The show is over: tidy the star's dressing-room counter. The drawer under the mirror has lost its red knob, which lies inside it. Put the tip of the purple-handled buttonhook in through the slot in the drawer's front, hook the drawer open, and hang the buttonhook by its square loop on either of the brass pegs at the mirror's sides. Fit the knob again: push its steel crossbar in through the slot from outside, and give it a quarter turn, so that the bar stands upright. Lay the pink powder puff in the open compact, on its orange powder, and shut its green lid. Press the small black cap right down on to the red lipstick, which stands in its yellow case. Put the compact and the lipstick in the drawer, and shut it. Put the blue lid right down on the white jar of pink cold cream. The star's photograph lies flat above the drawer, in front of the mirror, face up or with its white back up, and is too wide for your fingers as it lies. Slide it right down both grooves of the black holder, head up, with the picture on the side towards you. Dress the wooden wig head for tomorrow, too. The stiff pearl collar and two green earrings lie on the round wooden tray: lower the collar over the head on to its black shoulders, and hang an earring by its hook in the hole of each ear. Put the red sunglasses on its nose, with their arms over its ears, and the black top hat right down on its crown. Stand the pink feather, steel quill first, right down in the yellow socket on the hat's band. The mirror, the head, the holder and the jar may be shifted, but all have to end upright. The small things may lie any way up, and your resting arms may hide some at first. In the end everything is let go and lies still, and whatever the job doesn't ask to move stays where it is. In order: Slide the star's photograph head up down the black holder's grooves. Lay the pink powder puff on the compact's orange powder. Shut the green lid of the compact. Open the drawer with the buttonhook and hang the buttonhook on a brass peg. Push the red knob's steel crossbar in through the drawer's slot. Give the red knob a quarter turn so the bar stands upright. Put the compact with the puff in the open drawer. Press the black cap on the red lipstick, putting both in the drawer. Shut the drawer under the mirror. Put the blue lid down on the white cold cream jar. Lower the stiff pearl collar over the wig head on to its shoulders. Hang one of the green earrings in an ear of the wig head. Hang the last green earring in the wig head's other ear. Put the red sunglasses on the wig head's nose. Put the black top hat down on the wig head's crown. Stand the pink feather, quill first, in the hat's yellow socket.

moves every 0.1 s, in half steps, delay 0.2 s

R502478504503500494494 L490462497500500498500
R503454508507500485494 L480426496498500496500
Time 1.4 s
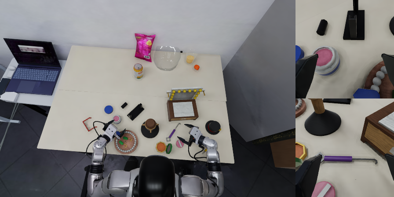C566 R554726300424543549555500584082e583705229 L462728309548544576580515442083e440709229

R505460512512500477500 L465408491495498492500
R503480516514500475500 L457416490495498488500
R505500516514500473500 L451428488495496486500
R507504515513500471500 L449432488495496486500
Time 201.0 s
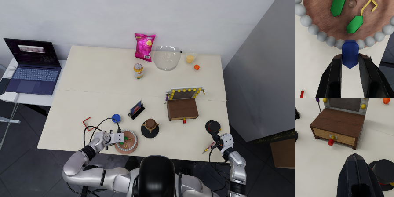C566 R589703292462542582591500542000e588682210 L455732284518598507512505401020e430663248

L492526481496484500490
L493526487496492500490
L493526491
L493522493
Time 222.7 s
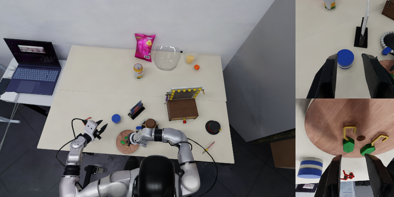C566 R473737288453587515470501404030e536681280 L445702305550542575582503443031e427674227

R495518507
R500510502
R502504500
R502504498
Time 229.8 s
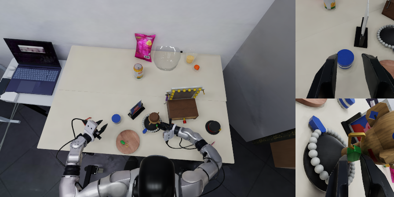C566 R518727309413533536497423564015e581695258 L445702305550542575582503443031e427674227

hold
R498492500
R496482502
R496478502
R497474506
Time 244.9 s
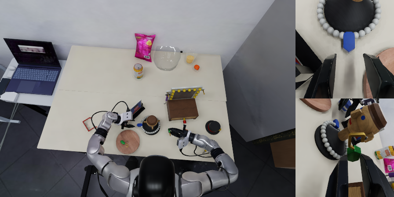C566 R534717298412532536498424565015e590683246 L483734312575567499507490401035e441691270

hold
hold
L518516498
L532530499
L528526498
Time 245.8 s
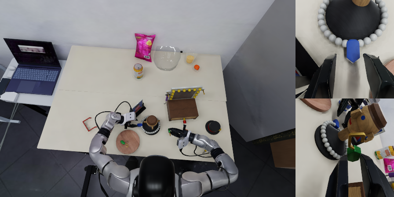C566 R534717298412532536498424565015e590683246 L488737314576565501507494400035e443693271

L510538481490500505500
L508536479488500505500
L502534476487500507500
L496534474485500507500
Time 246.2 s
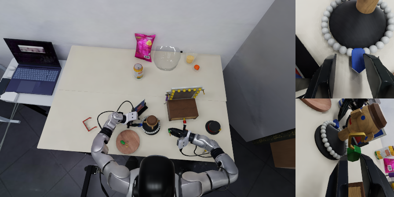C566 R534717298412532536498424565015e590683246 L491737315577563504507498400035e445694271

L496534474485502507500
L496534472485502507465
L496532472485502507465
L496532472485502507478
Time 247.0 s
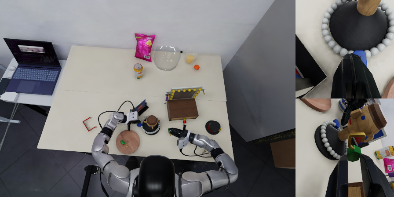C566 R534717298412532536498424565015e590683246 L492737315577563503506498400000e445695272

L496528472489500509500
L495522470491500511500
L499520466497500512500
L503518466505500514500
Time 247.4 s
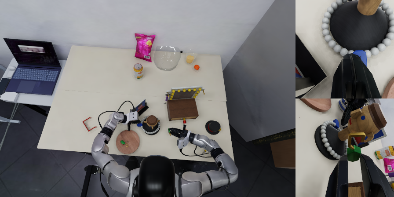C566 R534717298412532536498424565015e590683246 L492737315577564504507498400000e445694271

L504516472503500510500
L506512479505502508500
L507510485507502507500
L505514486505502506500
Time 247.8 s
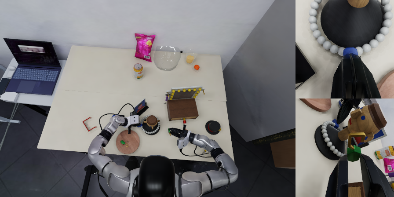C566 R534717298412532536498424565015e590683246 L492739311572569507508501400000e441693269

L505518486
L503518486
L503516486494502503500
L501518486492500503500
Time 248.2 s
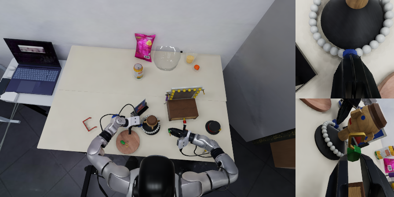C566 R534717298412532536498424565015e590683246 L492739311571570510508506400000e441693268

L501518486492500503500
L501516486492500503532
L503516486494500503532
L502516482492502501524
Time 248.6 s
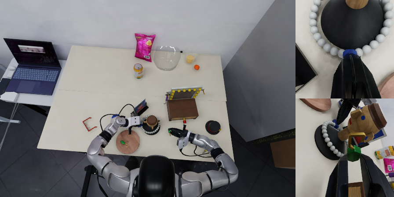C566 R534717298412532536498424565015e590683246 L492739312571570510508507401004e441693268

L500516482492502501506
L500516482492502501500
L499516484492502503500
L499516486492500503500
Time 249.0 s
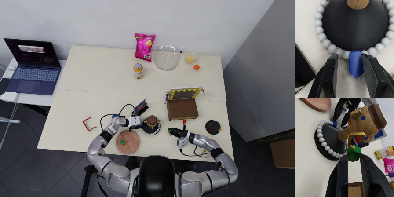C566 R534717298412532536498424565015e590683246 L493739311571569511508507401030e441693268

L499516486492500503500
L499514486494500503500
L499514486494502503500
L499514486494502503500
L499514486494502503500
L499514486494500503500
L499514486492500503500
L499514486494500503500
L499514486494500503500
L499514486494500503500
L499514488494502503500
L499514488494502503500
L497514488494500503500
L497514488494500503500
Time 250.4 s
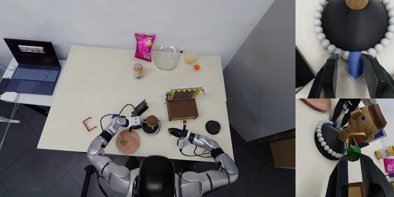C566 R534717298412532536498424565015e590683246 L493739311571569510508507401030e441693268

L497514486494500503500
R482512520500508502490 L489500485492500503500
R464524541500518502490 L478486482492500503500
R451534557500524500490 L470472483492500503500
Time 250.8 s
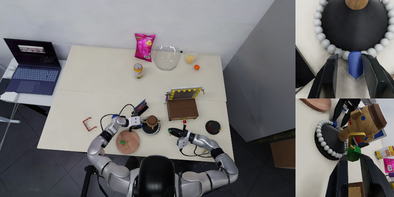C566 R534717299413532536499424565015e590684246 L493739311571570510507506400030e441693268

R467526541502518498490 L486464497
R469528541502518496490 L490462499500502500500
R464530547502520498490 L486462495502504502500
R451534557500522498490 L476456496502506504500
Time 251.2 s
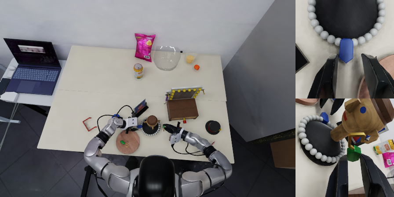C566 R527722306417531546507424564015e587690250 L488738307568573505507501400030e438690266

R472526543502518496490 L488464497
R494516523501512494490 L483474489505516508500
R503506508 L474480478509526515500
L461484469512534523500
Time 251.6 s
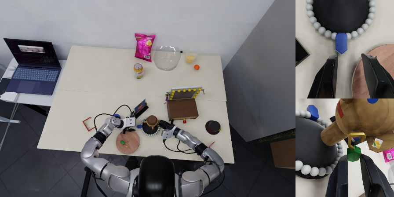C566 R521726314422531555514424563015e583696254 L485734305566575502503500400030e436687265

R496498498 L461490463512538525500
R496498498 L461490463512538525500
R496496498 L461490463512538525500
R496496498 L461490463512538525500
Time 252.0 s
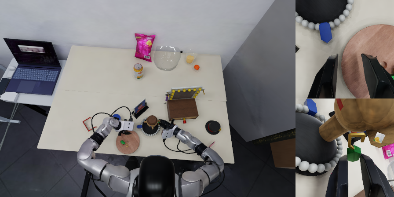C566 R521727314424532556514424563015e583696254 L478732299556583493484503401030e434682263

R496498498 L461492463510538525500
L461492467510536523500
L467494471508532519500
L472494476507526515500
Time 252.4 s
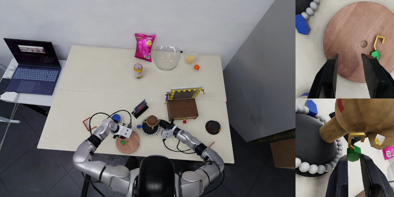C566 R521727314424532556514423563015e583696254 L471731292541590487462504407030e432678260

L483496485505516510500
L485496487505512510500
L487498489505512508500
L485498487505512510500
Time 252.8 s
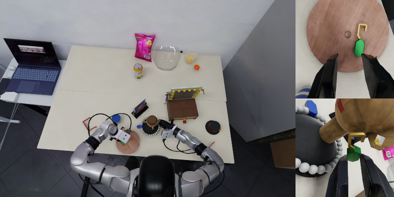C566 R521727314423532556514423563015e582696254 L467730288531594485449503414030e431675258

L485498489505512508500
L485496489503512508500
L485496489503512508500
L489496493503508506500
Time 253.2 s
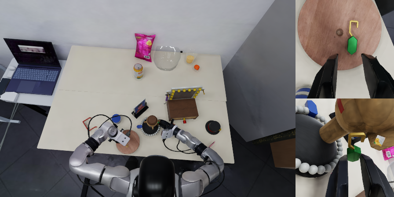C566 R521727314423532556514423563015e582696254 L465730286525595484444502417030e430673257

L492498497502504504500
L496498500
hold
hold
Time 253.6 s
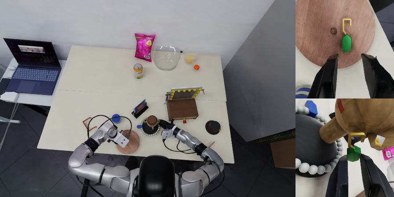C566 R521727314423532556514423563015e582696254 L464730285522596484440500420030e430672256

hold
hold
hold
hold
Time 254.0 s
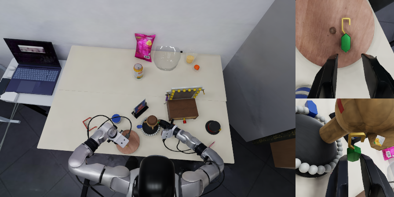C566 R521727314423532556514423563015e583696254 L463730285522596484440500420030e430672256

R500492502
R500484504
R500480504
R501480506
R503486506
R503492506
R502494504
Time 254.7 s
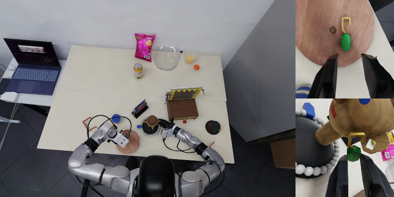C566 R520725314423532555513423563015e583695255 L463730285521596484440500420030e430672256

R502494504
R502496504
R502496504
R502496502
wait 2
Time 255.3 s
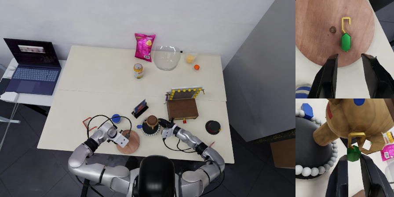C566 R520724315423532556513423563015e583695255 L463730285521596484440500420030e430672256

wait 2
R500500504
R503500506
R503500510
R503500510
R501502512498498500490
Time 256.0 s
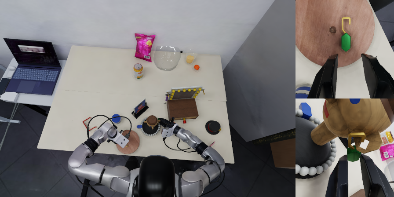C566 R521724316423532556514423563015e583694255 L463730285521596484440500420030e430672256

R503502512
R503506510494500501490
R503508506492500503490
R500510504486500503490
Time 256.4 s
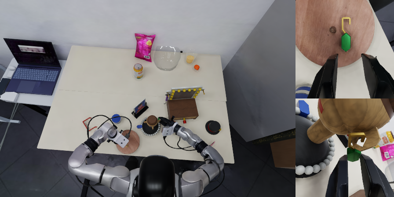C566 R521724317423533555513424564015e582695256 L463730285521596484440500420030e430672256

R500510502480500506490
R500510498470500507490
R499510494463500509490
R499508494457500510490
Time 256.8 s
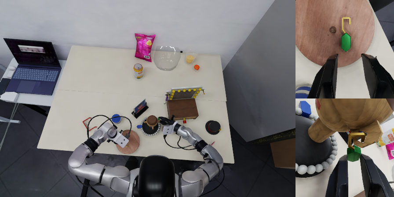C566 R521725318422536551514430570015e582695257 L463730285521596484440500420030e430672256

R499508494455502510490
R499510494455502510490
R499510492455502510490
R500506496470502507490
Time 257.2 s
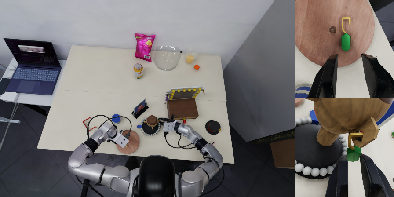C566 R521727316420543541517450585015e581694258 L463730285521596484440500420030e430672256

R502504500486502503490
hold
hold
hold
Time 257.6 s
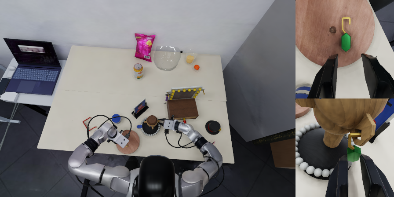C566 R521728316418547534519465592015e581693260 L463730285521596484440500420030e430672256

hold
R500498502500500500514
R500498502500500500513
R500500500500500500511
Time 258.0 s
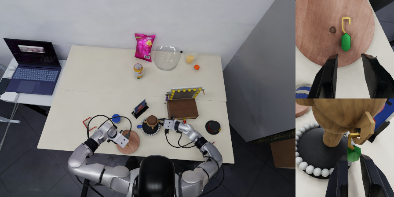C566 R521728316419547534519465592016e581693260 L463730285521596484440500420030e430672256

hold
hold
hold
hold
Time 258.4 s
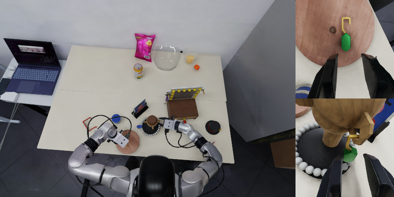C566 R521728316418547534519466592027e581693260 L463730285521596484440500420030e430672256

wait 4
L504520502504500500500
L508542503508502499500
L510548501506502499500
L510542499504502500500
L506532497
L504528498
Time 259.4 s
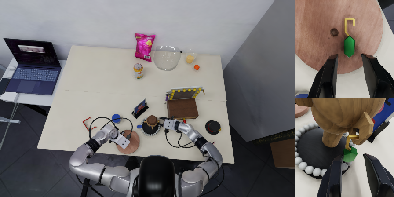C566 R521728316419547535519465592027e581693260 L465736285522597487439504421030e430675256

L500518498
L500510498
L498504498
L500504498
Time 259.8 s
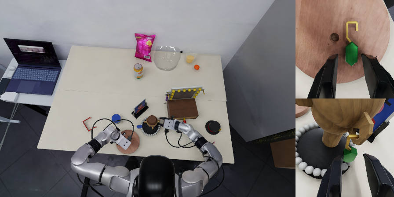C566 R521728316419547535519465592027e581693260 L466739285522597488438504421030e430677257

L500504498500498500469
L498504498500498500469
L498502498500500500482
L498502498500500500485
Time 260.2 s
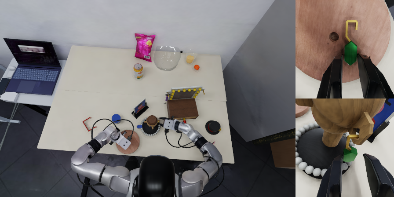C566 R521728316419547535519465592027e581693260 L466739285522597488439504421017e430677257

L500502498498500500485
L500502498498500500485
L500486498
L502472498
L500448498
L508430501
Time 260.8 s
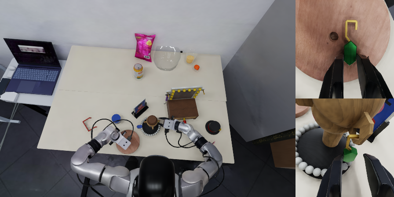C566 R521728316419547535519465592027e581693260 L465739285521597488439504421015e430676257

L508446503
L512472501
L510488501
L508492503
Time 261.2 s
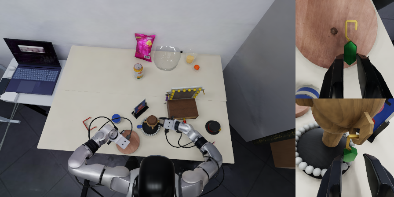C566 R521728316419547535519465592027e581693260 L464731284521597488439503420015e430672255

L506492503
L506492503
L504494504
L502496502
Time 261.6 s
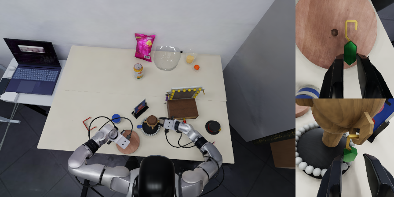C566 R521728316419547535519465592027e581693260 L465730284521597488439503421015e430672255

hold
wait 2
R510494497
R517490492
R519486490
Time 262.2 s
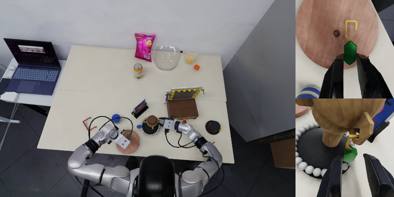C566 R521728316419547535519465592027e581693259 L465730285522597488439504421015e430672255

R507486493
R506488495
R508490495
R514490495
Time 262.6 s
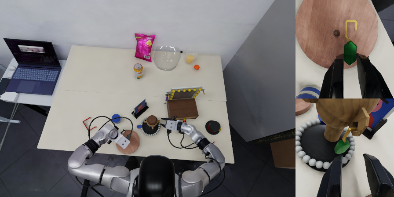C566 R524727314419547535519465592027e583691258 L465730285522597488439504421015e430672255

R514488495
R512488495
R506490497
R502494498
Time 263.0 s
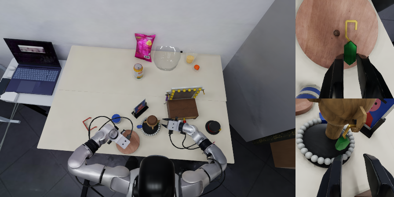C566 R526725314419547535519465592027e584690256 L465730285522597488439504421015e430672255

hold
hold
hold
hold
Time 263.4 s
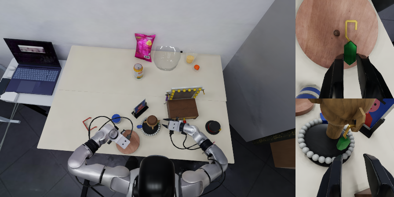C566 R527725313419547535519465592027e584690256 L465730285522597488439504421015e430672255

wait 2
Re500500500
R502498502498502502500e500502498
R504494504498506504500e501506494
R509490507497508506500e501510490
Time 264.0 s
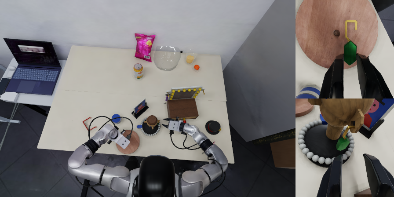C566 R527724313418546535519466592027e585690256 L465730285522597488439504421015e430672255

R513486509495512508500e503512486
R517482511495514510500e503514484
R521480510495516512500e504514480
R527476512495518512500e504516476
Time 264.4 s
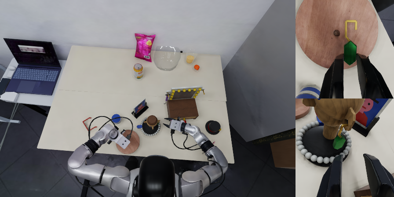C566 R529723314419544538526469592027e585691254 L465730285522597488439504421015e430672255

R533472511493520515500e504518472
R541470510493522515500e503518468
R549468510493524515500e505516465
R557468507493526515500e505514461
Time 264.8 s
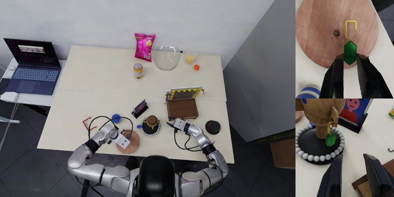C566 R535721315420540545538476589027e586694249 L465730285522597488439504421015e430672255

R564470502493528515500e504514457
R572470496493528515500e504512455
R578470491493530513500e504508453
R581468487495530510500e504506451
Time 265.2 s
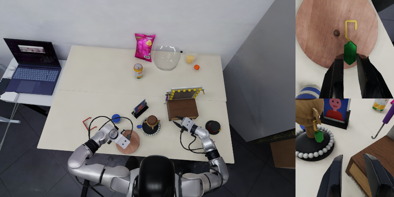C566 R545717315425536555554485583027e587697242 L465730285522597488439504421015e430672255

R583470481495530508500e502504452
R584470474495528508500e500502452
R584472469493528507500e500498452
R581472463492528505500e500496452
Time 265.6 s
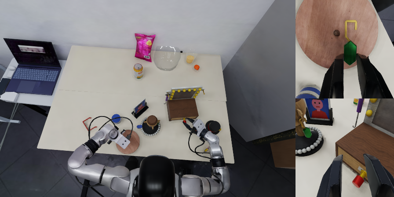C566 R560714312434535567569493572027e587698233 L465730285522597488439504421015e430672255

R577472459492526503500e498494452
R571472458494526501500e498492454
R566474456494524501500e496490456
R558476457494522499500e496488460
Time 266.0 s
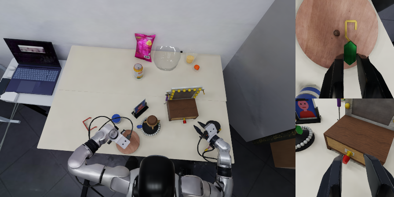C566 R574710305445537575580498560027e587697224 L465730285522597488439504421015e430672255

R553478459496518498500e497488464
R543480462496516498500e495488468
R537484465496514498500e496490472
R527488469494512499500e496492478
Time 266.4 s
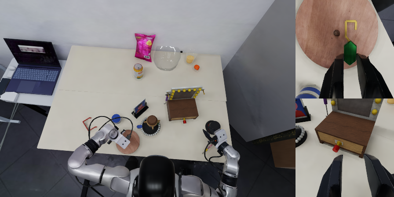C566 R584705297455539580587499549027e586695218 L465730285522597488439504421015e430672255

R522492476494510499500e496492482
R513498485496506498500e499494488
R507504491e499496492
R501506494
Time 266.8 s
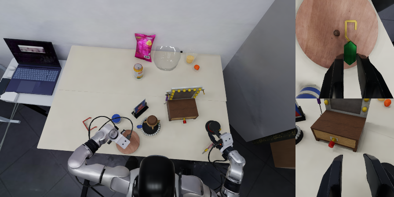C566 R589703293461541583590499543027e586694214 L465730285522597488439504421015e430672255

R502506496
R502506496
R502508496
R502506496
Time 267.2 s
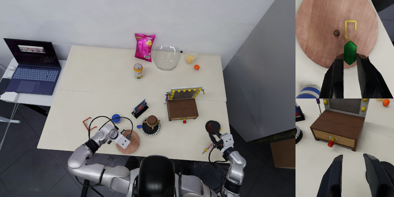C566 R589702292461541583590499543027e586694214 L465730285522597488439504421015e430672255

R500504498
hold
hold
hold
